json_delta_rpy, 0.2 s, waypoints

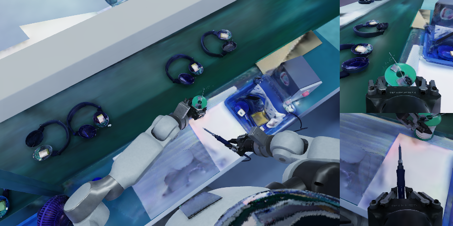R 216 -290 32, 45 22 -86, 43 -90 0, 18. L 434 -288 42, 29 -77 -57, -94 -35 -1, 66. Camera 108 56 1008, 34 -19 -92, -49 -87 0

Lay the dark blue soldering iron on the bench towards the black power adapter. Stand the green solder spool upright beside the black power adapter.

{"right": {"position": {"x": -0.2, "y": -0.2, "z": -0.2}, "rotation": {"roll": -0.1, "pitch": 0.0, "yaw": 0.2}, "grip": 0.00}, "left": {"position": {"x": 0.3, "y": -0.1, "z": 0.1}, "rotation": {"roll": 0.1, "pitch": 0.5, "yaw": 0.0}, "grip": 0.34}}
